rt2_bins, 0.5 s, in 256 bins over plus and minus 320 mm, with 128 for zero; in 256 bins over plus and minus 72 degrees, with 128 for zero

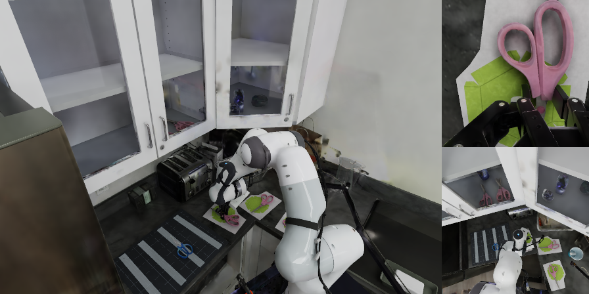R 573 -74 20, -1 2 -100, -37 93 2, 32. Camera -211 460 1067, 71 -46 -54, -55 -84 0

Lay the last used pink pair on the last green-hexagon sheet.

0 128 128 128 128 128 128 103
